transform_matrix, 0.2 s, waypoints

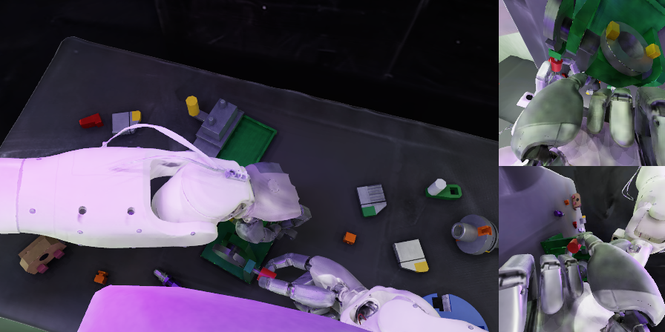R 292 3 105, -18 95 -25, -49 13 86, 20, tips -42 -79 197, -40 -107 198, -21 -75 99, -2 -79 93, 15 -87 82. L 373 -8 115, -9 -12 -99, 81 -59 0, 0, tips -37 93 188, -38 98 190, -20 75 102, 0 77 95, 19 83 84. Camera 187 3 796, 38 9 -92, 24 -97 0
right matrix: -0.856 -0.486 -0.178 0.292 -0.275 0.135 0.952 0.003 -0.439 0.863 -0.249 0.105; gripper: 0.020; thumb: -0.042 -0.079 0.197; index: -0.040 -0.107 0.198; middle: -0.021 -0.075 0.099; ring: -0.002 -0.079 0.093; little: 0.015 -0.087 0.082
left matrix: 0.582 0.809 -0.089 0.373 0.799 -0.588 -0.124 -0.008 -0.152 0.001 -0.988 0.115; gripper: 0.000; thumb: -0.037 0.093 0.188; index: -0.038 0.098 0.190; middle: -0.020 0.075 0.102; ring: 0.000 0.077 0.095; little: 0.019 0.083 0.084

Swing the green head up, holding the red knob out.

right matrix: -0.855 -0.487 -0.179 0.292 -0.276 0.135 0.952 0.003 -0.439 0.863 -0.250 0.105; gripper: 0.000
left matrix: 0.583 0.808 -0.087 0.373 0.798 -0.589 -0.123 -0.009 -0.151 0.002 -0.989 0.113; index: -0.038 0.099 0.190
